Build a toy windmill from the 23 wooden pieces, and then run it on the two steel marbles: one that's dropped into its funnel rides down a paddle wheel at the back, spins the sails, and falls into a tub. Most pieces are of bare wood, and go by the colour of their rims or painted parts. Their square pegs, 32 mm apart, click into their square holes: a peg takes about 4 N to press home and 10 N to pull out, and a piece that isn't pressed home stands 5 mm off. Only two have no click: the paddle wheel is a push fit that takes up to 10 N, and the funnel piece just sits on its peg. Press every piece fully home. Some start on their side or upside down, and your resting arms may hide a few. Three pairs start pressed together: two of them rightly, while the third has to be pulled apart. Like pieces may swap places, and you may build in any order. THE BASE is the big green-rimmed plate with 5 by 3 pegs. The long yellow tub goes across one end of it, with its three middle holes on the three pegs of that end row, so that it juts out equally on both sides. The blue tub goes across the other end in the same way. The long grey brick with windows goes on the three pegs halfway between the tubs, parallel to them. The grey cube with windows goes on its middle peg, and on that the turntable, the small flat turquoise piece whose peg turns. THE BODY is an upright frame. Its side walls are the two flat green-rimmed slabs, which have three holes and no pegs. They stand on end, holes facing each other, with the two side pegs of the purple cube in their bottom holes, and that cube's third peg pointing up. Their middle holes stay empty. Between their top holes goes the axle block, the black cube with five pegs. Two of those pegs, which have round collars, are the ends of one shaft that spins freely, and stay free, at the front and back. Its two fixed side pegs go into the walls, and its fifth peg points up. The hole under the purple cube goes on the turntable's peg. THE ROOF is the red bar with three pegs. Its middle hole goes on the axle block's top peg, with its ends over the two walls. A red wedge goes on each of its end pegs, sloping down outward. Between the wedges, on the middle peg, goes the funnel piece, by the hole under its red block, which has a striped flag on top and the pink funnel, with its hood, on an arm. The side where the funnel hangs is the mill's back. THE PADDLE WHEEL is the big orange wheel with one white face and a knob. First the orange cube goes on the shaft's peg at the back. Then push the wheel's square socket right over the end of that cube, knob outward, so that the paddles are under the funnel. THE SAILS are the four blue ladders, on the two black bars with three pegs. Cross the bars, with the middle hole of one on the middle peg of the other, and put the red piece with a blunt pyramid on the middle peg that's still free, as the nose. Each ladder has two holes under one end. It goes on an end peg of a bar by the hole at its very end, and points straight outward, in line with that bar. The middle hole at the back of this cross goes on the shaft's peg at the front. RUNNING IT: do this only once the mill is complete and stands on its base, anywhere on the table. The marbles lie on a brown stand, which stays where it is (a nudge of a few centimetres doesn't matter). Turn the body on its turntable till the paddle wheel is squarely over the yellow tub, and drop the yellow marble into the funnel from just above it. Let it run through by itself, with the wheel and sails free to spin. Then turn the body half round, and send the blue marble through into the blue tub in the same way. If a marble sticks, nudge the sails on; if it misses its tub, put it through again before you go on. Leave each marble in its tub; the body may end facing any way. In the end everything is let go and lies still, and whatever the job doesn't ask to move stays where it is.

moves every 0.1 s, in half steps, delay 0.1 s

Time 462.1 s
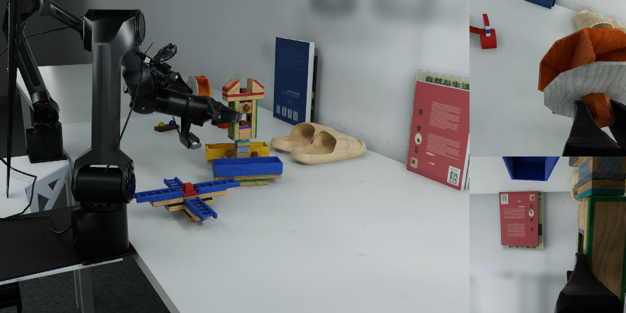C518 R502576566590527533466499594031 L470574629577559523543478412024

L542442487544538479490
L540442482542538478490
L540442477540538477490
L538442472538540477490
